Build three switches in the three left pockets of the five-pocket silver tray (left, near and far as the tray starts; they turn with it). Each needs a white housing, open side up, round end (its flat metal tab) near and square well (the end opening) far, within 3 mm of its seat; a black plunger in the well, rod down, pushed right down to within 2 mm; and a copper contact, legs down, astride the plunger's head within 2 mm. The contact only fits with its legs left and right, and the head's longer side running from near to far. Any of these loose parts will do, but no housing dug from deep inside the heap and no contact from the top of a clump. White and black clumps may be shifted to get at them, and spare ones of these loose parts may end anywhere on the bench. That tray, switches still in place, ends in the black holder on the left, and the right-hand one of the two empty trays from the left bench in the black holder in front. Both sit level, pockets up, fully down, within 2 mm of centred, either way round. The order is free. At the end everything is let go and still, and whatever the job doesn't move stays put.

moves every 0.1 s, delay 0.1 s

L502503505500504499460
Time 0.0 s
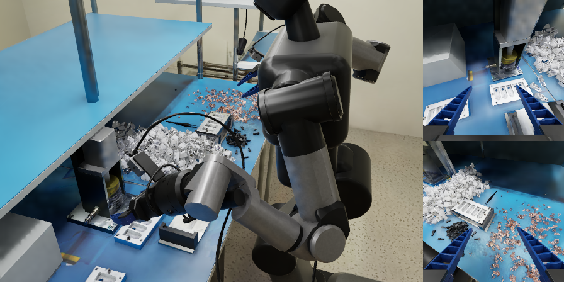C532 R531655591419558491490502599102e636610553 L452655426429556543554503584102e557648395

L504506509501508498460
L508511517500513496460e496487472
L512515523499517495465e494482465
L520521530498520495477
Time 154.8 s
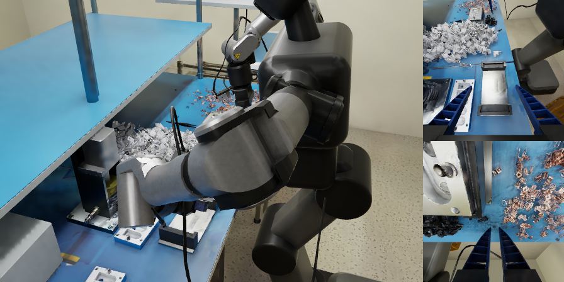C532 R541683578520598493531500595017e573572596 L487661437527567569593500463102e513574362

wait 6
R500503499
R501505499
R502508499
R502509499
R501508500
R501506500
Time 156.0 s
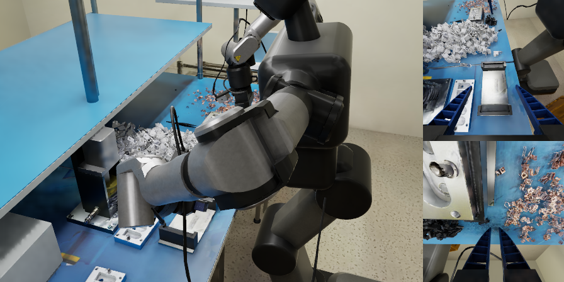C532 R541685577519598493530501595017e573572596 L487661437527567569593500463102e513574362

R502505501
R502504501
R501502501
hold
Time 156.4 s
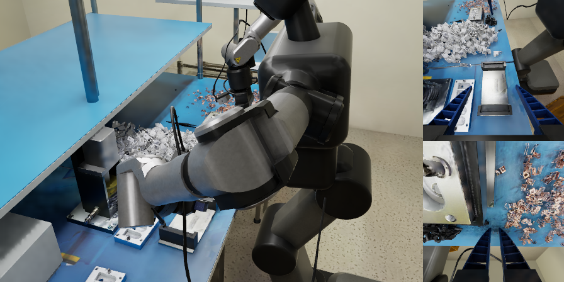C532 R541686577519598493530500595017e572573596 L487661437527567569593500463102e513574362

R501502500501500500494
R501502500501500500494
R501501499500499500492
R501501500500500500493
R501501500500500500495
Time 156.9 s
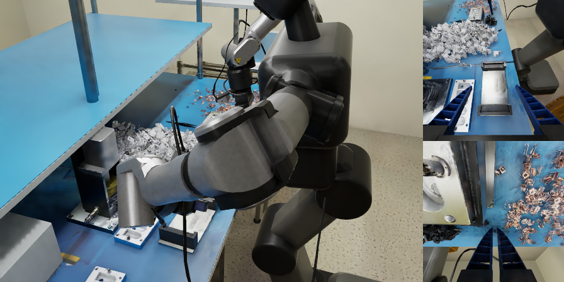C532 R541687577519598494530500595008e572573596 L487661437527567569593500463102e513574362

R501501500500500499495
R501501500500500499495
R500501500500500500504
hold
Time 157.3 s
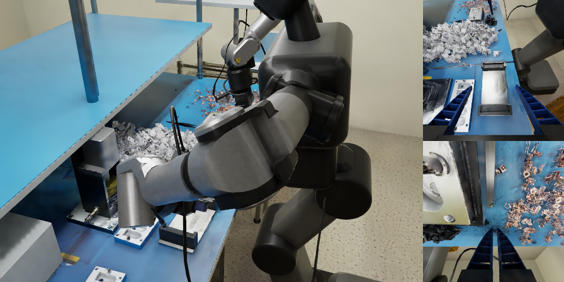C532 R541687577520598494530500595008e572573596 L487661437527567569593500463102e513574362

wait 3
R499498501
R499496501
R498493501
R497491500
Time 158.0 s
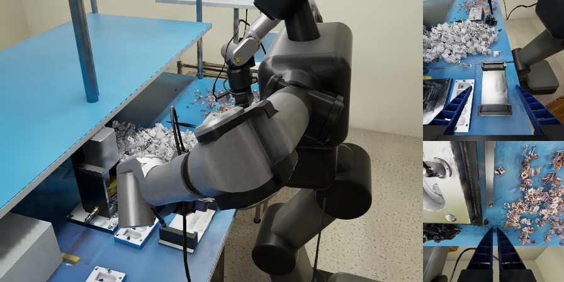C532 R541686577520598494530500595008e572573596 L487661437527567569593500463102e513574362

R496489501
R496488501
R492489499497500506500
R489490497495499513500
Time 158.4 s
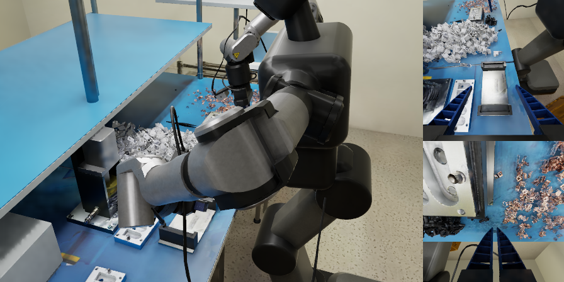C532 R539682577518598493530501595008e575570596 L487661437527567569593500463102e513574362

R489489496494500519500
R488487494493501523500
R489486495494502525500
R489486494494503526500
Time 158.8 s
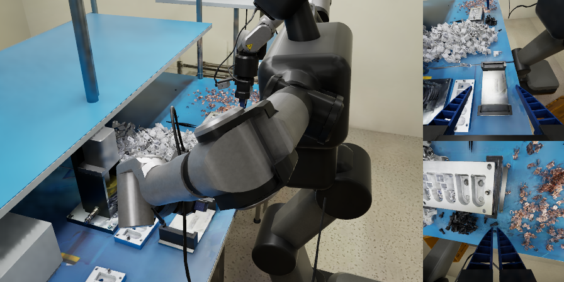C532 R532676575487598484525519595008e588563593 L487661437527567569593500463102e513574362

R490487493496503526500
R490488495497505526500
R489489492498506525500
R484489495500507528500
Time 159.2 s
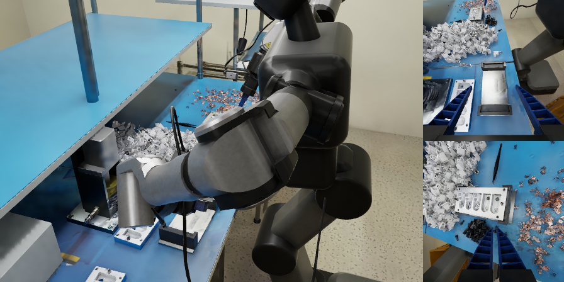C532 R526671572450584480517532593008e602558587 L487661437527567569593500463102e513574362

R481489491501509529500e565555479
R473487487501510532500e570577467
R468487481502511533500e562588459
R467488480503513531500e546592447
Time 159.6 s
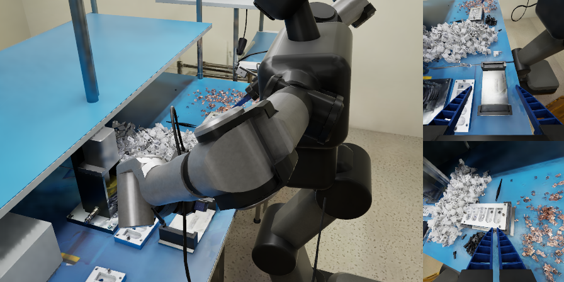C532 R520667572421561491515533593008e623576577 L487661437527567569593500463102e513574362

R472492485504515524500
R474494488504517521500
R477497487505515516500
R481501491504515511500e491546467
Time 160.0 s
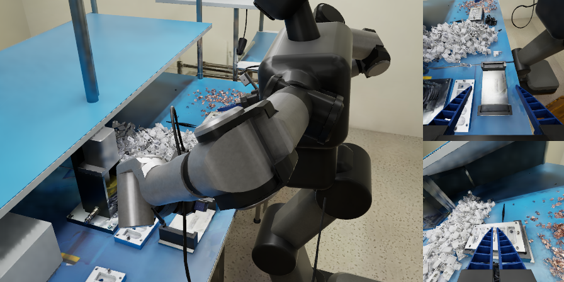C532 R509663566406530514523529593008e635608556 L487661437527567569593500463102e513574362

R485503492503511507500e489532480
R488504491502508504500
R491508497499504502500
R492512500495501502500
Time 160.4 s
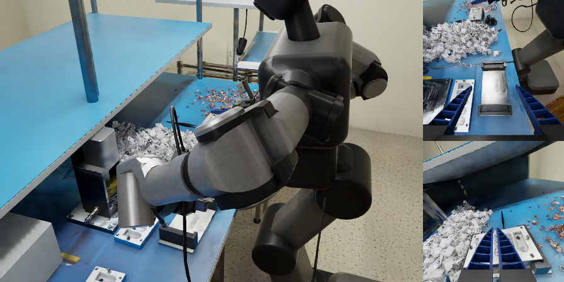C532 R503664564407520530535528590008e632622545 L487661437527567569593500463102e513574362

R496509502
R499503501
hold
hold
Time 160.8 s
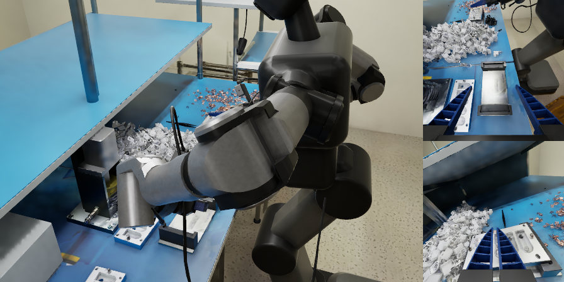C532 R501666564407520530535531588008e630624544 L487661437527567569593500463102e513574362

R500503500
R500505500
R501506500
R500505500
R500504499
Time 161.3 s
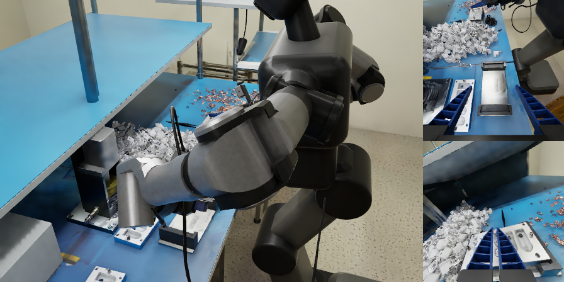C532 R502668564407520530535531588008e630625544 L487661437527567569593500463102e513574362

R500503499
R500502499
hold
hold
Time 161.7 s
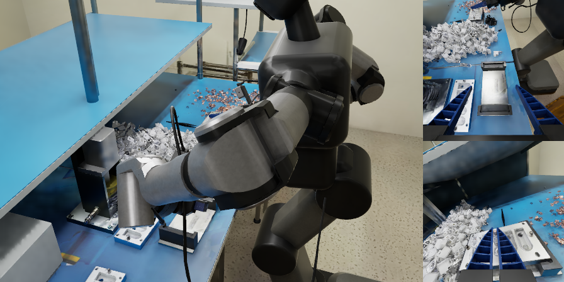C532 R502668564407520530535531588008e630625544 L487661437527567569593500463102e513574362

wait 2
R500501500
R501501501501500500500
R501501501502500499500
R501501500510500496500
R500500499517500494500
R499500498516501494500
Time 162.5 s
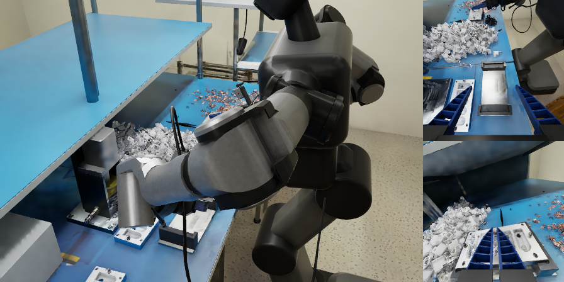C532 R502669564407520532536519592008e629625543 L487661437527567569593500463102e513574362

R498500498514501495500
R499500498509500497500
R499500498503500499500
hold
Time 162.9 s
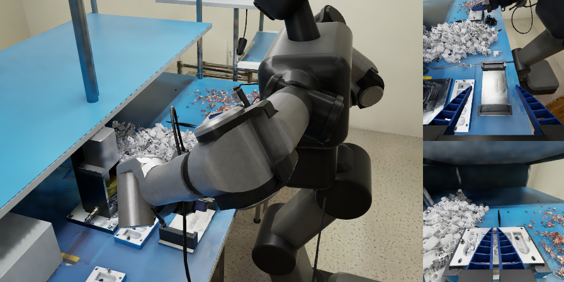C532 R501669564409520536537501593008e628627541 L487661437527567569593500463102e513574362

hold
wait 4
R501500501
hold
hold
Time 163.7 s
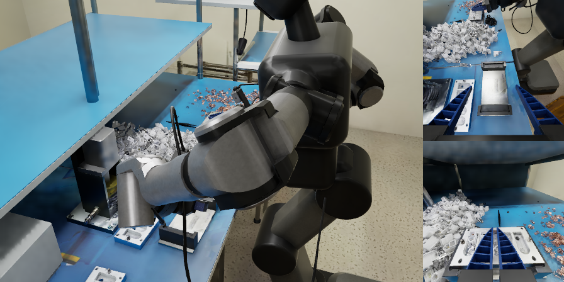C532 R501669563409520536537501593008e628627541 L487661437527567569593500463102e513574362

hold
R501500501501500500514
R501501501501500500509
R500501501500500499505
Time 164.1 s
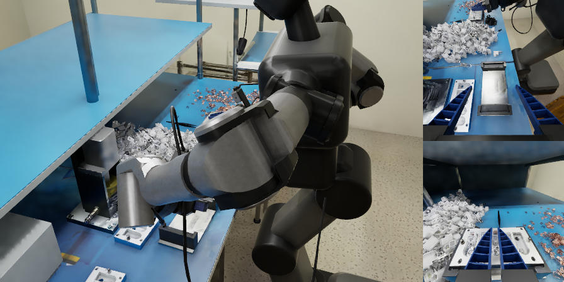C532 R501669564409520536537500593014e628627541 L487661437527567569593500463102e513574362

hold
hold
hold
hold
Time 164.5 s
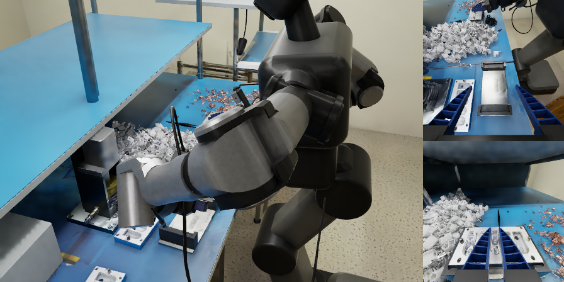C532 R501669564409521536537500593017e629627541 L487661437527567569593500463102e513574362

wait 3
R501497500
R502495499
R503492499
R504490499
R509493500492497500506
